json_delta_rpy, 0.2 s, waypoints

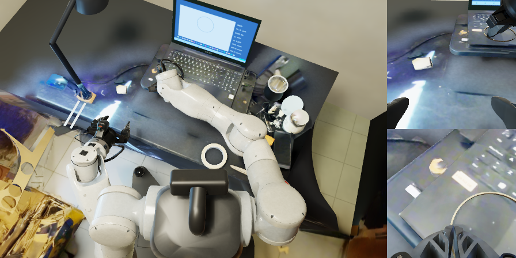R 556 132 45, 50 19 -85, 35 -94 0, 2. L 357 298 120, 79 -23 -56, -28 -96 -1, 82. Camera -31 17 1162, 32 -1 -95, -1 -100 1

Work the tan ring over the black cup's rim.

{"right": {"position": {"x": 1.2, "y": -2.0, "z": 1.2}, "rotation": {"roll": 0.1, "pitch": -0.1, "yaw": -0.2}, "grip": 0.00}}
